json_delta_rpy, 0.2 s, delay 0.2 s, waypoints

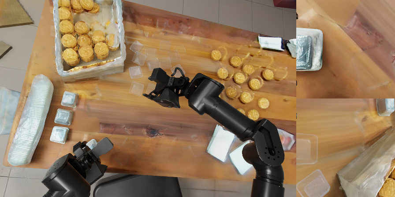R 639 -199 105, 40 48 -78, 77 -64 0, 78. L 456 137 56, 15 -18 -97, -95 -30 -10, 81. Camera 481 37 948, 12 -25 -96, -37 -91 19

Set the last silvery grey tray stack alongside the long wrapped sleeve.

{"right": {"position": {"x": -0.3, "y": 0.2, "z": 0.3}, "rotation": {"roll": 0.4, "pitch": -0.1, "yaw": -0.3}, "grip": 0.75}, "left": {"position": {"x": 3.3, "y": -4.8, "z": -39.3}, "rotation": {"roll": 0.2, "pitch": 0.6, "yaw": 0.0}, "grip": 0.72}}
